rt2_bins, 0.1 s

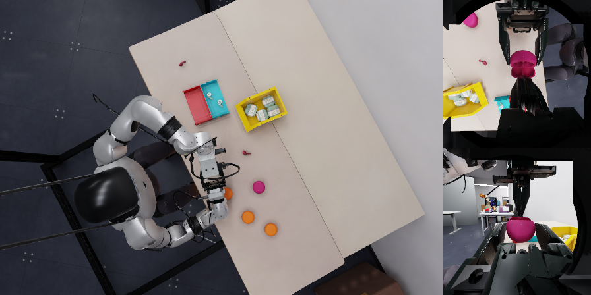R 258 -32 144, 18 95 24, 98 -19 0, 49. L 266 -1 169, -4 -22 -98, -98 19 0, 0. Camera 290 -60 1077, 3 8 -100, 92 -40 0

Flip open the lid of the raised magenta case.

0 128 128 128 128 128 128 237 128 129 130 128 128 128 255
